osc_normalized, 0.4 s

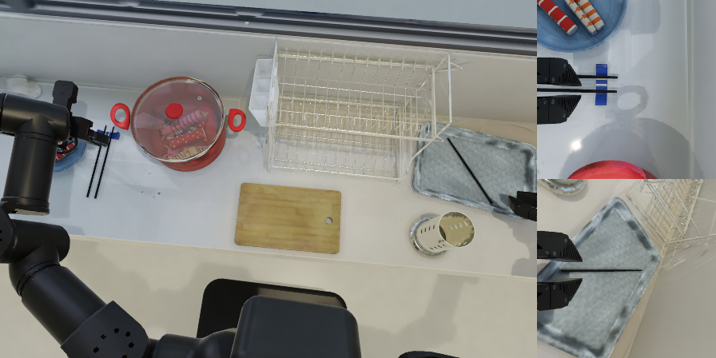R 455 -604 108, 56 37 -74, 54 -84 -1, 24. L 489 587 57, 18 0 -98, 1 -100 0, 13. Camera 147 35 1019, 29 4 -96, 13 -99 0

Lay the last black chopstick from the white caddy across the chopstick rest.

[0.000, 0.000, 0.000, 0.000, 0.000, 0.000, 0.56, -0.165, -0.011, 0.324, -0.010, -0.271, -0.016, 0.76]
